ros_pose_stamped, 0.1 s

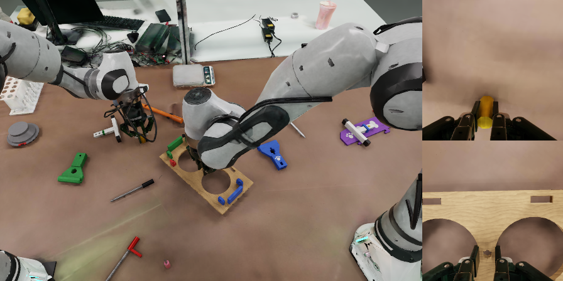R 304 -19 51, 2 -2 -100, -77 -64 0, 23. L 491 207 20, -26 -9 -96, 32 -95 0, 20. Camera -202 3 857, 62 -6 -79, -10 -99 0
right_pose: {position: {x: 0.3040, y: -0.0189, z: 0.0508}, orientation: {x: 0.905, y: -0.425, z: 0.015, w: 0.005}}
right_gripper: {position: 0.0233}
left_pose: {position: {x: 0.4912, y: 0.2068, z: 0.0196}, orientation: {x: 0.977, y: 0.162, z: -0.139, w: 0.024}}
left_gripper: {position: 0.0197}

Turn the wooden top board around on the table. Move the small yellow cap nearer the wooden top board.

right_pose: {position: {x: 0.2977, y: -0.0145, z: 0.0509}, orientation: {x: 0.849, y: -0.529, z: 0.002, w: 0.002}}
right_gripper: {position: 0.0004}
left_pose: {position: {x: 0.4909, y: 0.2101, z: 0.0187}, orientation: {x: 0.977, y: 0.161, z: -0.136, w: 0.020}}
left_gripper: {position: 0.0004}
